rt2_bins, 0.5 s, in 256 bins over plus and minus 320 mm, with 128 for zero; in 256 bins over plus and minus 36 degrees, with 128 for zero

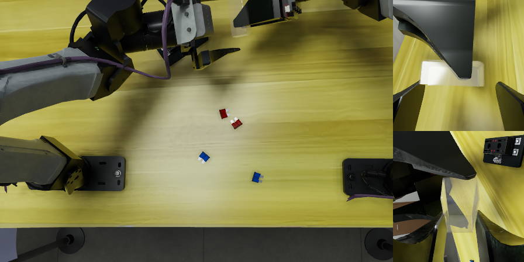R 262 -22 128, -3 94 -33, 32 -30 -90, 32. L 257 2 123, 19 -97 -15, -95 -14 -27, 86. Camera -2 -1 697, 13 10 -99, 1 -100 -10

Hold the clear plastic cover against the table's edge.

0 128 128 128 128 128 128 255 128 128 128 128 127 128 0
